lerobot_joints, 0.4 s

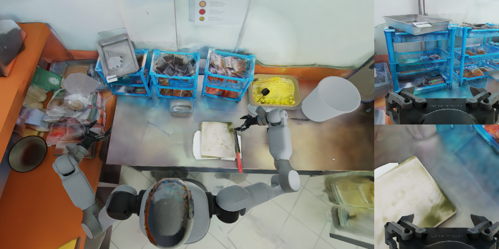R joints -25 29 -7 70 15 -29 -82, 504 -382 92, 15 56 -82, 84 -51 -19, 102. L joints 96 -58 -88 -111 -29 34 60, 420 459 255, 89 -37 -27, -39 -92 0, 102. Camera 43 -44 1289, 35 1 -94, 3 -100 0
{"right_j1.pos": -24.9, "right_j2.pos": 28.5, "right_j3.pos": -7.1, "right_j4.pos": 70.3, "right_j5.pos": 15.4, "right_j6.pos": -29.2, "right_j7.pos": -82.2, "right_grip.pos": 100, "left_j1.pos": 95.8, "left_j2.pos": -57.7, "left_j3.pos": -88.5, "left_j4.pos": -110.6, "left_j5.pos": -29.1, "left_j6.pos": 33.7, "left_j7.pos": 60.3, "left_grip.pos": 100}

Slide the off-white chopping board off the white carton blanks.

{"right_j1.pos": -27.3, "right_j2.pos": 31.8, "right_j3.pos": -8.1, "right_j4.pos": 70.3, "right_j5.pos": 15.1, "right_j6.pos": -29.1, "right_j7.pos": -78.3, "right_grip.pos": 100, "left_j1.pos": 95.8, "left_j2.pos": -57.7, "left_j3.pos": -88.5, "left_j4.pos": -110.6, "left_j5.pos": -29.1, "left_j6.pos": 33.7, "left_j7.pos": 60.3, "left_grip.pos": 100}
